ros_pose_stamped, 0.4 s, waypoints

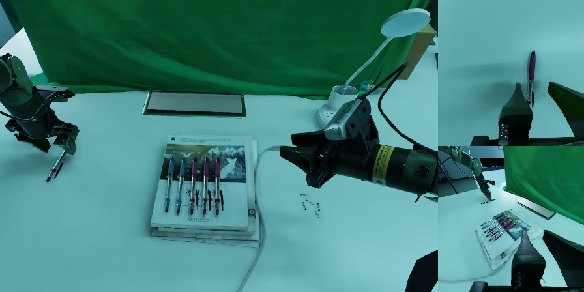R 336 -88 171, 58 72 -39, 78 -63 -1, 35. L 432 418 32, 13 -1 -99, -7 -100 0, 56. Camera 5 53 518, 68 -2 -73, 2 -100 4
right_pose: {position: {x: 0.3364, y: -0.0881, z: 0.1710}, orientation: {x: -0.754, y: -0.356, z: -0.496, w: 0.240}}
right_gripper: {position: 0.0351}
left_pose: {position: {x: 0.4323, y: 0.4177, z: 0.0325}, orientation: {x: 0.997, y: -0.034, z: 0.065, w: 0.001}}
left_gripper: {position: 0.0556}

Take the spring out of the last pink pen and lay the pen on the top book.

right_pose: {position: {x: 0.3363, y: -0.0880, z: 0.1708}, orientation: {x: -0.755, y: -0.356, z: -0.496, w: 0.241}}
right_gripper: {position: 0.0356}
left_pose: {position: {x: 0.4333, y: 0.4178, z: 0.0331}, orientation: {x: 0.997, y: -0.034, z: 0.067, w: 0.002}}
left_gripper: {position: 0.0525}
